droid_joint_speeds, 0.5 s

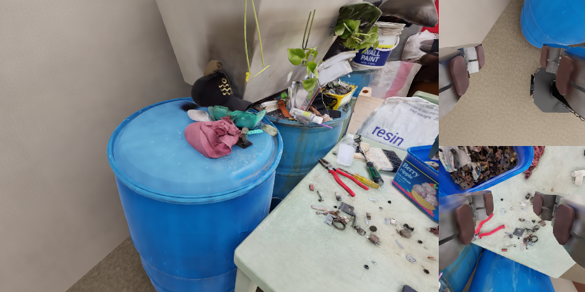R joints 45 61 115 46 142 -93 -79, 496 -620 211, 1 -1 -100, -96 29 -1, 76. L joints -80 22 18 -103 54 -124 136, 267 511 272, 30 -2 -96, 0 -100 2, 102. Torso joints 24. Base. Camera 56 -1 578, 83 0 -56, 0 -100 0

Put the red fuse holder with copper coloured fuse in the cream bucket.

[-0.12, 0.10, 0.07, -0.05, 0.00, 0.04, 0.45, 0.25, 0.00, 0.00, 0.00, 0.00, 0.00, 0.00, 0.00, 0.00, 0.000, 0.000, 0.000, -0.002]
